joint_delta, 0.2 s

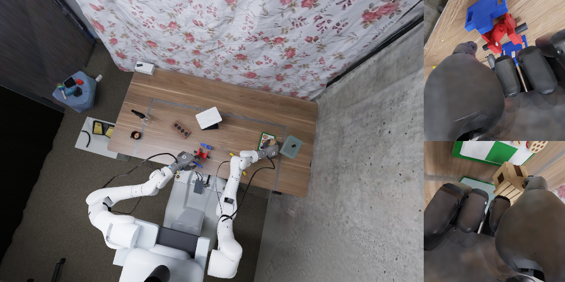R joints -37 5 3 -83 -42 -61 -23, 649 -425 85, 65 -6 -76, 8 100 -1, 32, tips -28 -149 235, -26 -191 234, 0 -139 141, 17 -145 132, 34 -150 121. L joints 54 61 42 -151 38 43 -29, 375 37 128, -4 -32 -95, 100 -6 -2, 25, tips -40 151 233, -40 186 233, -8 139 139, 10 147 132, 30 150 125. Camera 310 -83 1305, 19 5 -98, 25 -97 0

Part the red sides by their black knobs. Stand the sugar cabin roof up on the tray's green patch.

R506503508522503512484468t500500500 L501501508506510499499499m500500500
